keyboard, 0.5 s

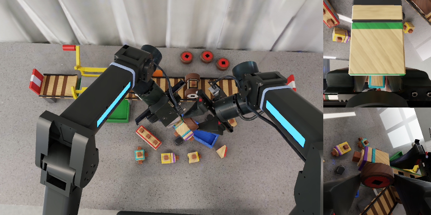R 78 642 183, -78 62 -13, -61 -68 42, 51. L 32 663 200, 56 74 -36, 76 -30 58, 31. Camera 845, -1 94 33, 100 1 0

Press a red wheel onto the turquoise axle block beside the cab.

R> d8 w10 i3 e1 j2 x41 L> a16 f17 s9 k1 e1 j5 x31
